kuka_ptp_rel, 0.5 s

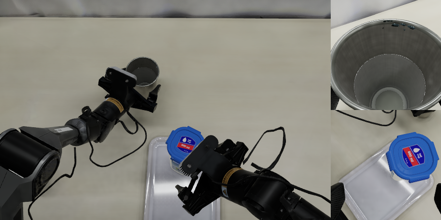R joints 51 64 -52 -4 50 3, 186 -80 247, 35 41 -84, 76 -65 1, 98. L joints -26 120 -57 3 -32 -3, 464 65 81, 78 -39 -48, -45 -89 0, 98. Camera 16 -19 994, 37 1 -93, 3 -100 0

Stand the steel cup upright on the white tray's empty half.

R: PTP_REL {A1 0.20, A2 0.06, A3 0.06, A4 -0.52, A5 0.04, A6 0.30}
R: GRIP(99.4)
L: PTP_REL {A1 0.01, A2 -0.08, A3 0.12, A4 0.02, A5 -0.05, A6 -0.01}
L: GRIP(99.1)
